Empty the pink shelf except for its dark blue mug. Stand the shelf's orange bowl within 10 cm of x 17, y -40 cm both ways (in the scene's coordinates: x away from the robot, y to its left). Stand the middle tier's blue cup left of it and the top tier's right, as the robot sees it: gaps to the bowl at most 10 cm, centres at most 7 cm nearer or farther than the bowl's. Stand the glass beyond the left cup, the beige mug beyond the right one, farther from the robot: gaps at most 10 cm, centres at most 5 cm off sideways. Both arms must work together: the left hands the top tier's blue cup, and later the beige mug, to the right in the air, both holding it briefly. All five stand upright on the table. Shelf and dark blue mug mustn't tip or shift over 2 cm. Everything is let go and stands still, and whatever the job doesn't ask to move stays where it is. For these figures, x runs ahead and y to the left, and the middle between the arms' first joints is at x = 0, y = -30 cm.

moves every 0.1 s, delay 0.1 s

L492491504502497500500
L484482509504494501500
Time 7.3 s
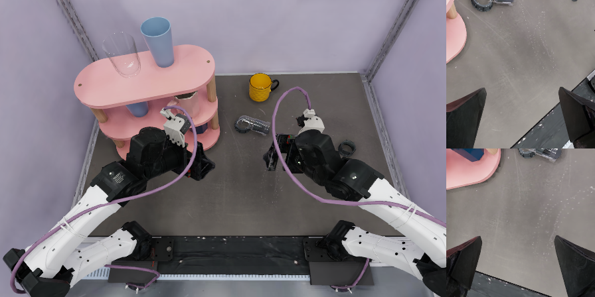C561 R533683347466557575592536514090 L478679344564549558576466445089

L470465517508489502500
L460448522513485503500
L452436526516483504500
L447436526516481506500
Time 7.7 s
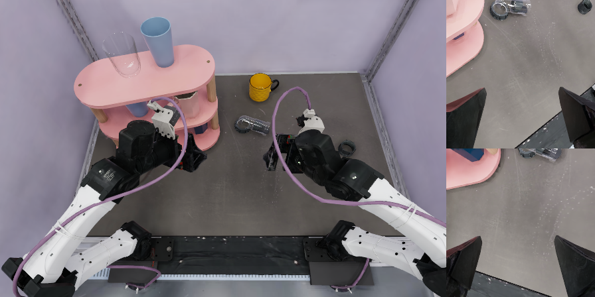C561 R533683347466557575592536514090 L471671349557547567582469452089

L444439526515480509500
L444443526513480510500
L445446527512480512500
L444450529510480513500
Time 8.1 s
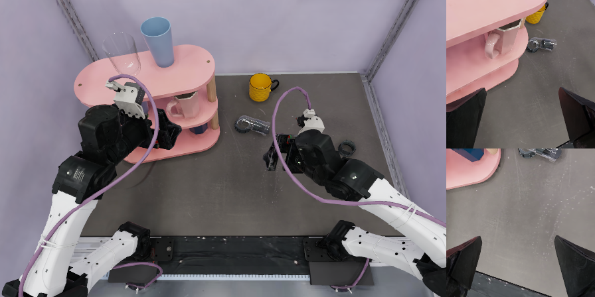C561 R533683347466557575592536514090 L454650357539535585592480466089

L445456534508480513500
L444457537508480513500
L449467540507483511500
L454476542506486510500
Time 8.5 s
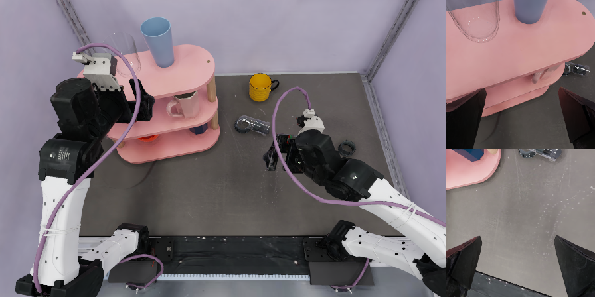C561 R533683347466557575592536514090 L438636369516530594599491486089

L467489541504491508500
L477490538506494506500
L489488530508498504500
L494488525508499503500
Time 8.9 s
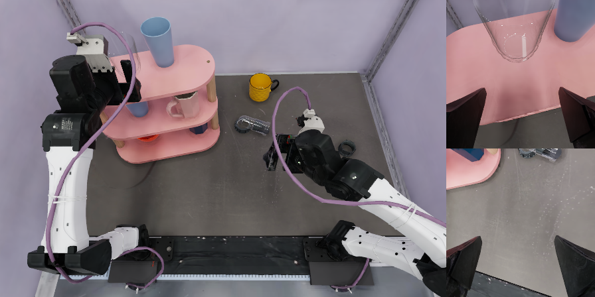C561 R533683347466557575592536514090 L428639381504535594600498496089

L496486516508499502500
L496488511507499502500
L496489507506499502500
L497491505505499502500
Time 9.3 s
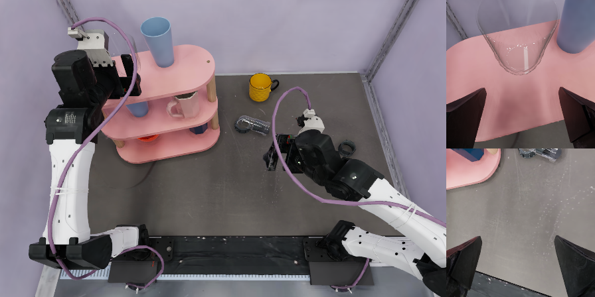C561 R533683347466557575592536514090 L428637385504531595600499496089

L497493505504499501500
L497493504503499501500
L497494504503499501500
L497496503
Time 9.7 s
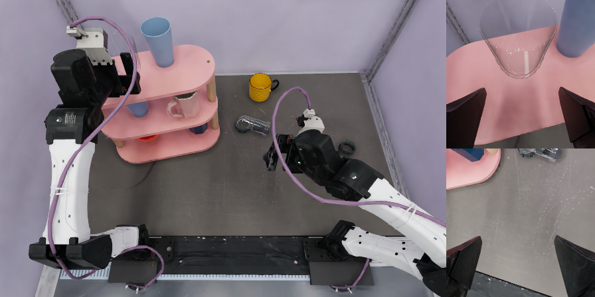C561 R533683347466557575592536514090 L428636386504529596600499496089

L497498502
L498500501
hold
L500502500
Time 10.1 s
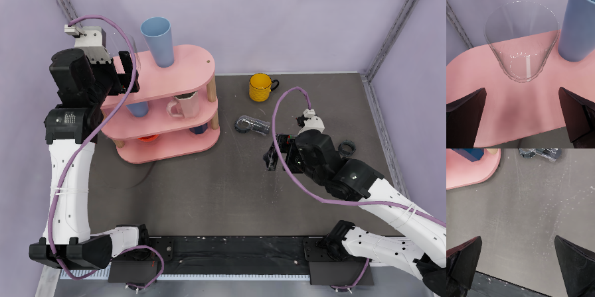C561 R533683347466557575592536514090 L427635387503527596600500497089

L500503500
L500502500
L501502500
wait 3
L501503509
L501504519
L502505530
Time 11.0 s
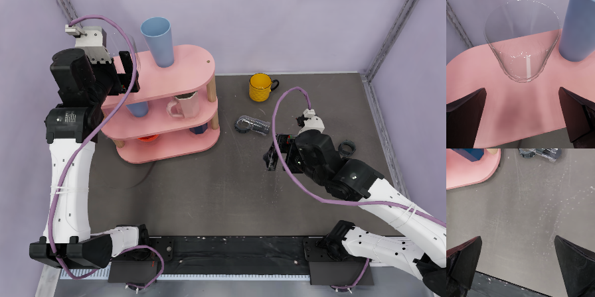C561 R533683347466557575592536514090 L427636388503528596600500497089

L503502536
L503494533503500500500
L503485527506500500500
L502479518508500500500
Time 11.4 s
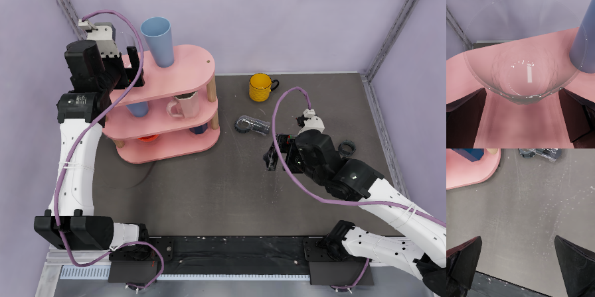C561 R533683347466557575592536514090 L427643398502534594600500498089

L502478512508501500500
L503479507507501500500
L503480504506501500500
L503482502505501500500
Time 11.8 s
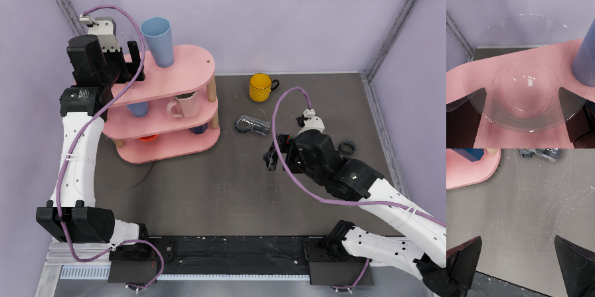C561 R533683347466557575592536514090 L427642402501532595600500498089

L503483501505501500500
L503484501505501500500
L503485501504501500500
L503486501504501500500
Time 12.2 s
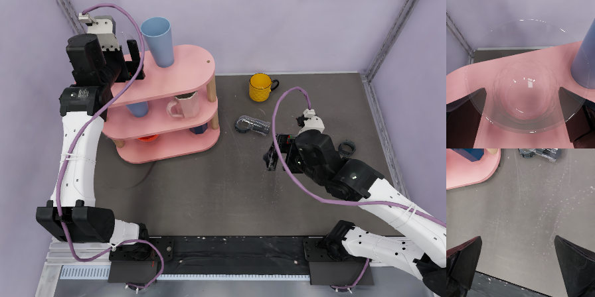C561 R533683347466557575592536514090 L427641402501531595600500498089

L503490500
L502496500
L502501499
L501502499
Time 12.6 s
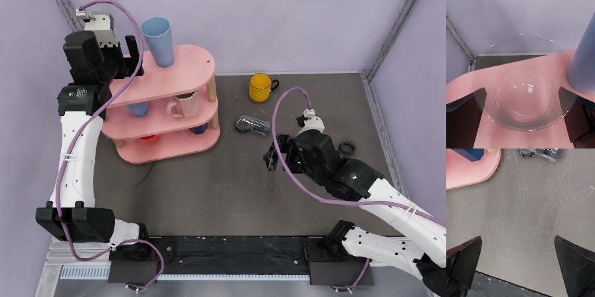C561 R533683347466557575592536514090 L427638402502528596600500498089

L501502499
L501502499
hold
hold
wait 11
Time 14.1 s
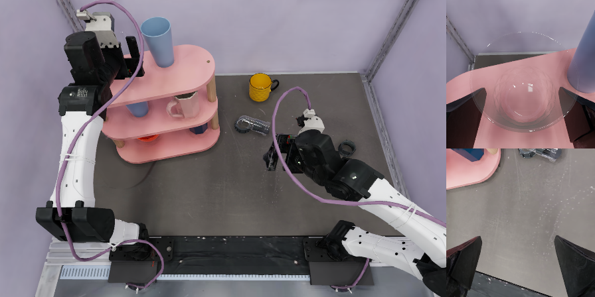C561 R533683347466557575592536514090 L427638402502528596600500498089

hold
L500499500500500500460
L500499499500500500460
L500499499500500500460
L500499500500500500460
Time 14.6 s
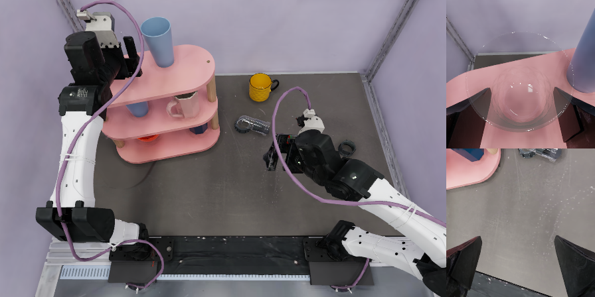C561 R533683347466557575592536514090 L427638402502528596600500498076

L500499499500500500460
L500499500500500500460
R508493495500496497500 L501486494
R515485490501491493500 L502474487501500499490
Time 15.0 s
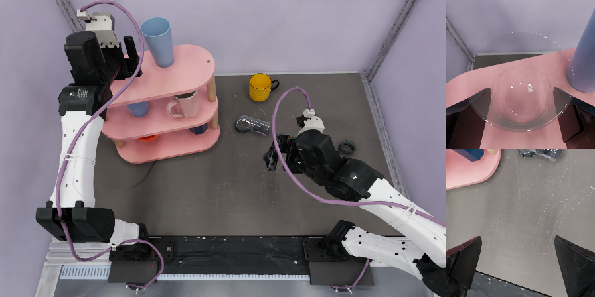C561 R533684347466557575592536514090 L427638402502528596600500498076

R525475485502486489500 L514461470502504499490
R532462482504482487500 L527453457504507499490
R535458479505478485500 L543464444503512499490
R535462475504476483500 L552474434502514499490
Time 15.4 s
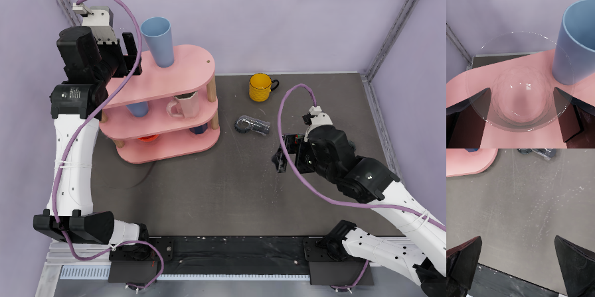C561 R540677344464559572593529523090 L433630395507527596600500492076

R532470473502475482500 L555489432501516499490
R529475473501475482500 L554502437499516499490
R523481476501478485500 L553528452496515500490
R518485479501480487500 L553546466494514501490
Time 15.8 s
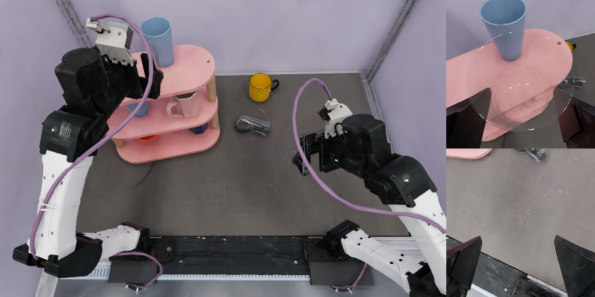C561 R550666339460561568591515539090 L452623372529522593595501470076

R509492483500484491500 L551562483494512501490
R504496489500489494500 L550562494498510500490
R500498494500492497500 L549556502502509497490
R499497497501495499500 L549550504505509494490
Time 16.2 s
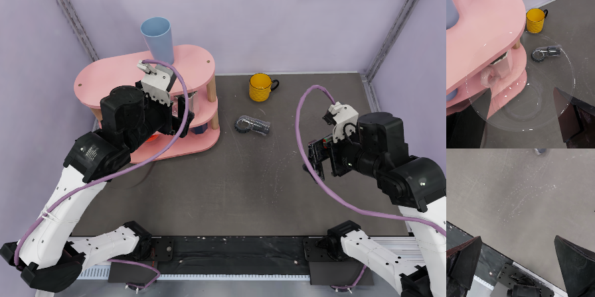C561 R554664334458565563586508550090 L469647361544535583587503452076

R499495499501497500500 L551544505507509492490
R500495500 L552542505507509491490
R500495501 L554541504507509490490
R500495501 L554542504507509490490
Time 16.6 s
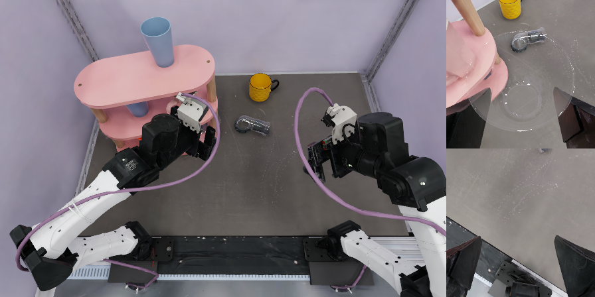C561 R554664334456565562585508552090 L483669358555537575580504440076

R500497500 L555547504506509490490
L556549502506509490490
L556548501506510490490
L556545499506510489490
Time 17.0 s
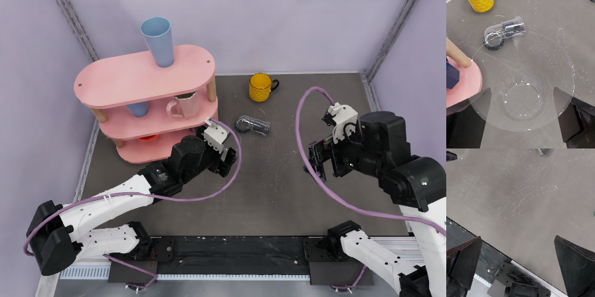C561 R553663334456565562585507553090 L498692356563538568572504431076

L552540500506510488490
L548537499506509488490
L541532500506508488490
L535528500506507488490
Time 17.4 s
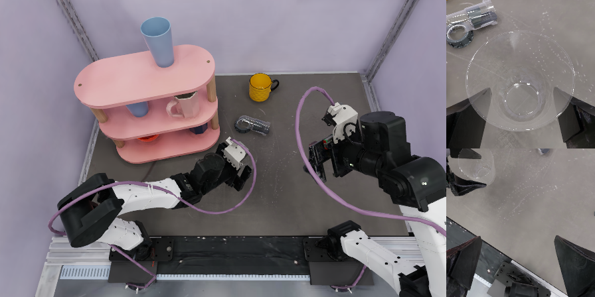C561 R554663334456565562585507553090 L510714354569539562566503425076

L525522502506505488490
L518517503505503489490
L513510504505502490490
L511505504505501490490
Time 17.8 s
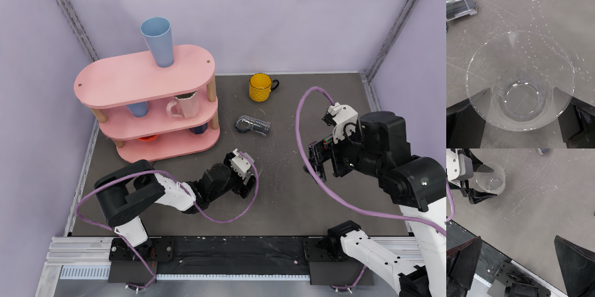C561 R554663334456565562585507553090 L514727353572536559563502422076

L510501503504501492490
L508501502504501493490
L505500501502501495490
L504500500502501496490
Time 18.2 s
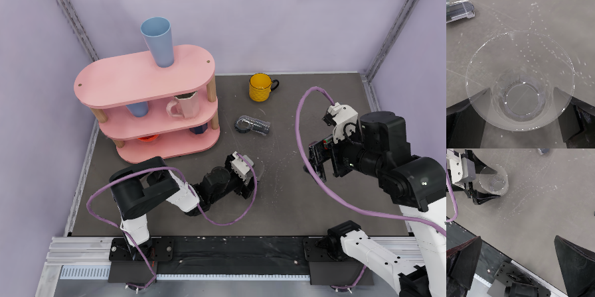C561 R554663334456565562585507553090 L516729354574531560563501422076

L503500500501501497490
L503500500
L503500500
L503500499
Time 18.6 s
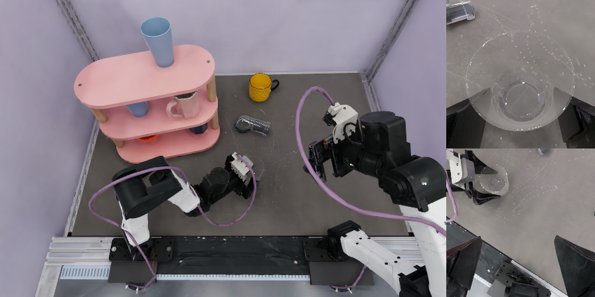C561 R554663334456565562585507553090 L517729354574529560563501422076

L502500499
hold
hold
hold
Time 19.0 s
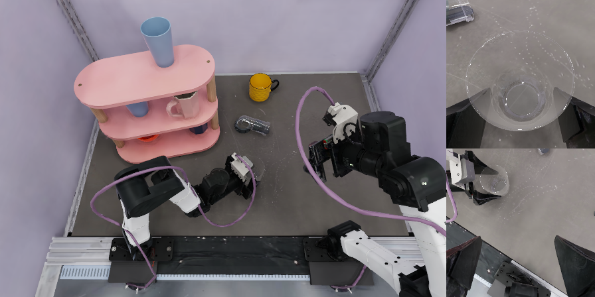C561 R554663334456565562585507553090 L517729354575528560562501422076

hold
hold
hold
L500501500500500501514
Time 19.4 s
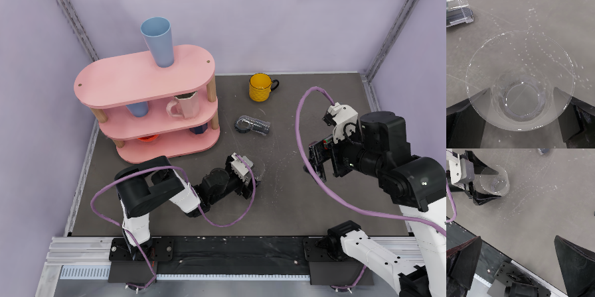C561 R554663334456565562585507553090 L517729354575527560562501421076

L500501500500500501514
L500501500500500501514
hold
L499502500
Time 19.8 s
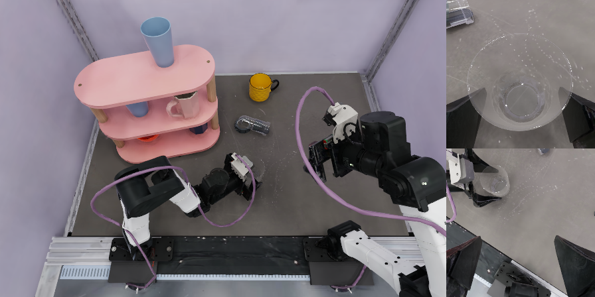C561 R554663334456565562585507553090 L517728354576527560562500421088

L499502500
L499502500
L488499492
L477495483
L462483475
L456466474502498500500
L457448487504495498500
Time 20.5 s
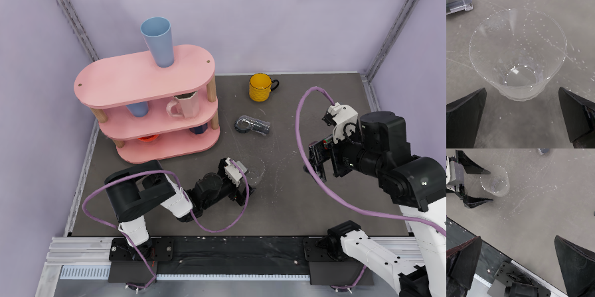C561 R554663334456565562585507553090 L510727348576529558561501421088

L458443498505491499500
L456445510504487503500
L453452517502485507500
L451453524501482509500
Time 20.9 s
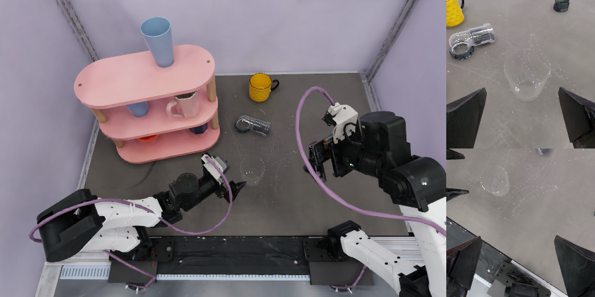C561 R554663334456565562585507553090 L501702345576514563564500423088

L453447527501482509500
L453446524501482509500
L452446523500482509500
L451445522500482509500
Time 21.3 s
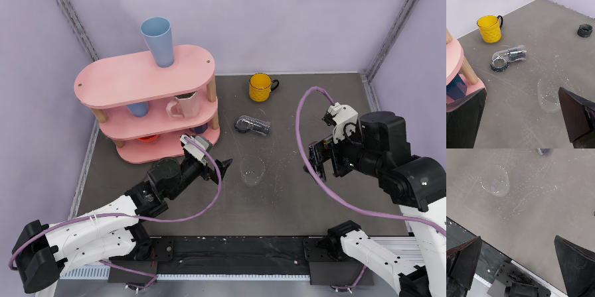C561 R554663334456565562585507553090 L489679353565509575575504434088

L451444521500482509500
L451442521500482508500
L450441520500482508500
L449442524500482507500
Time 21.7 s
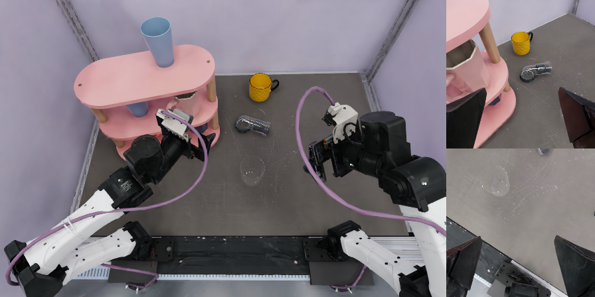C561 R554663334456565562585507553090 L477657360552506585585507448088

L449446528499481506500
L448458540496482503500
L449467549494484500500
L456484556492488498500
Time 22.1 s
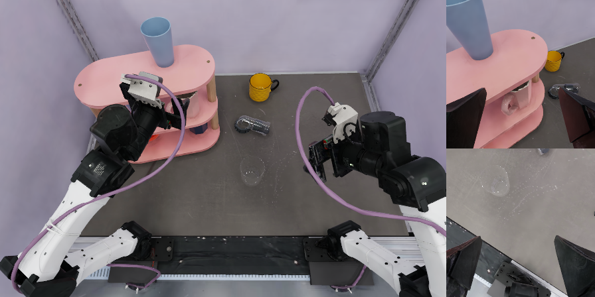C561 R554663334456565562585507553090 L460634370533502594594509467088

L465494557491493495500
L481504549492498494500
L489505542494500493500
L499502529498502494500
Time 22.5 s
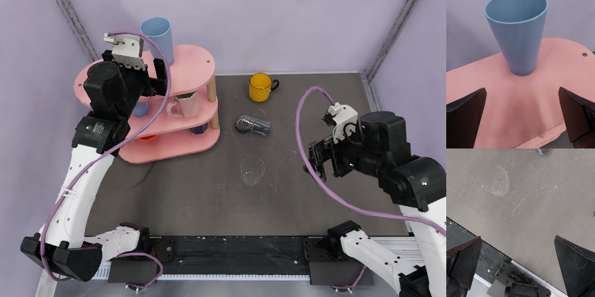C561 R554663334456565562585507553090 L448635390520511597598505479088

L503500522501502495500
L502495512503501496500
L499490506504500497500
L498490503504500498500
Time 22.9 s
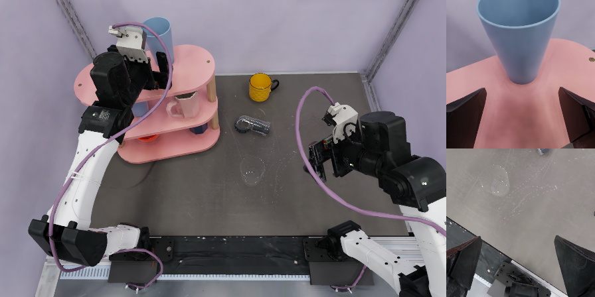C561 R554663334456565562585507553090 L449638396522514596597502477088

L497492502503500498500
L497493502
L497494502
L497495502
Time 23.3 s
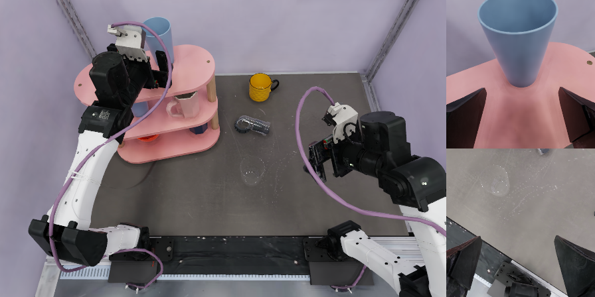C561 R554663334456565562585507553090 L449637397523512597597501477088

L498496501
L499497501
hold
hold
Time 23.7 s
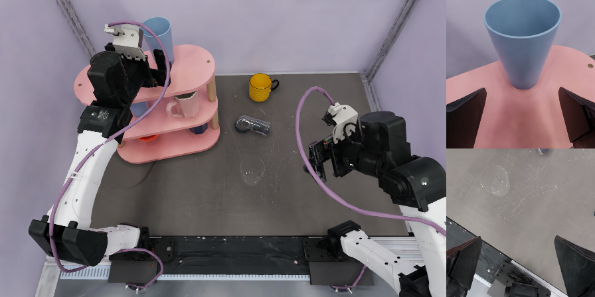C561 R554663334456565562585507553090 L449636397523511597597501477088

hold
L503500512
L507500524
L509501535
L511503538
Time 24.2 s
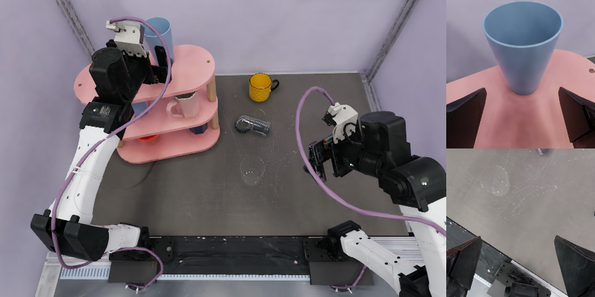C561 R554663334456565562585507553090 L450636401523511597597500477088

L509501529
L508497521
L504493510502499500460
L502491504502499500460
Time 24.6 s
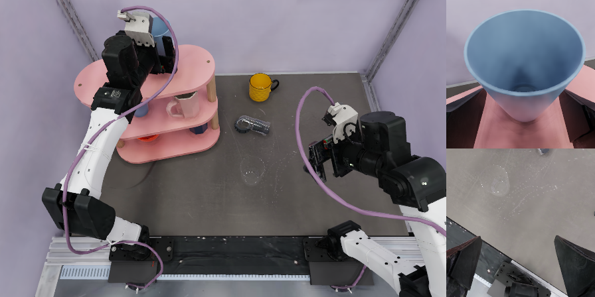C561 R554663334456565562585507553090 L452639411523513597597500477083

L501493500502499500460
L501495499501499500460
L501496499501499500460
L501496499501499500460
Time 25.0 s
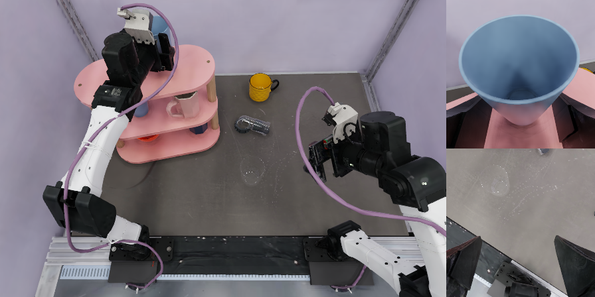C561 R554663334456565562585507553090 L452638412523512597597500477068

L502483493
L503471488502501500490
L515460470502505500490
L526460455501509500490
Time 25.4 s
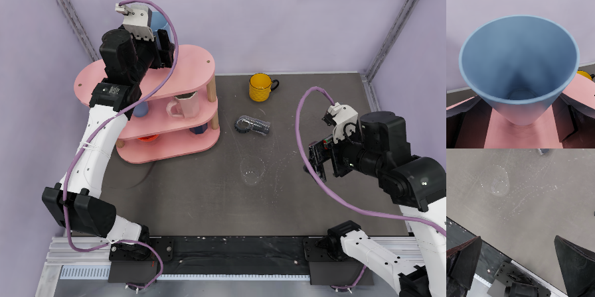C561 R554663334456565562585507553090 L453631410523509597597500477068

L540477439498515501490
L546487427498518501490
L548498423498520501490
L549510424497520501490
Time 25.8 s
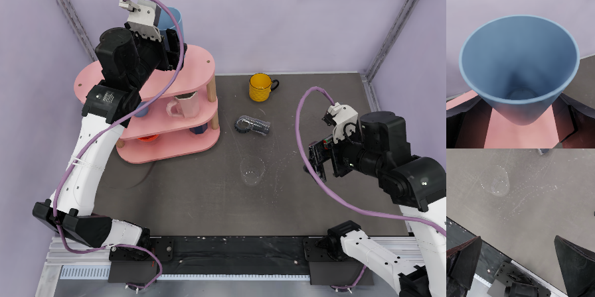C561 R554663334456565562585507553090 L466621395538506592593500462068

L549535435495521503490
L549553445494520504490
L545569456494519505490
L545570461496519503490
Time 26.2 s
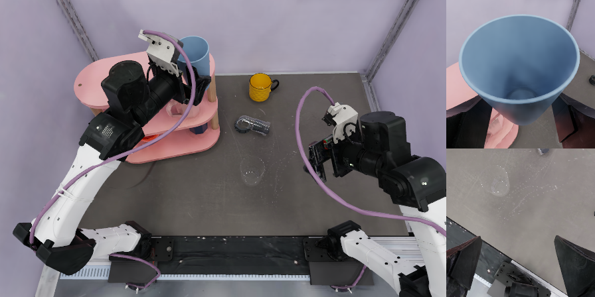C561 R554663334456565562585507553090 L482627372559508580581500441068

L542564464500518501490
L541559465502518498490
L542554463504519497490
L543552463504520496490
